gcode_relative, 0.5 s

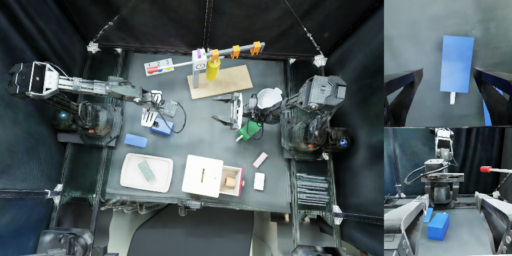R 51 -44 210, 0 95 32, 100 0 1, 64. L 27 180 116, -5 -25 -97, -98 17 0, 64. Camera -275 21 1054, 27 2 -96, 7 -100 0

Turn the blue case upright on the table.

T1 G91 G1 X-0.5 Y-0.2 Z0.0 A0.1 B0.2 C0.0 S65.0
T2 G91 G1 X-10.6 Y-2.7 Z-20.3 A-0.6 B-0.2 C-2.4 S65.0
